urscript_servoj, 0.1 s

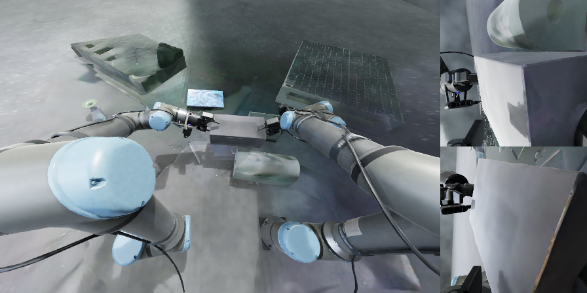R joints -94 -104 -110 -78 151 -30, 481 -234 220, -9 88 -46, 17 -45 -88, 88. L joints -82 -107 -109 -84 23 216, 522 -6 217, -8 -93 -36, 9 35 -93, 88. Camera 92 -11 775, 47 -2 -88, -1 -100 1
servoj([-1.6459, -1.8129, -1.9177, -1.3564, 2.6340, -0.5305]) # right
rq_move(0) # right
servoj([-1.4330, -1.8595, -1.9064, -1.4626, 0.4022, 3.7652]) # left
rq_move(0) # left

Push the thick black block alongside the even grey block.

servoj([-1.6691, -1.8098, -1.9096, -1.3829, 2.6291, -0.5634]) # right
servoj([-1.4604, -1.8646, -1.8988, -1.4330, 0.3843, 3.7394]) # left
rq_move(1) # left
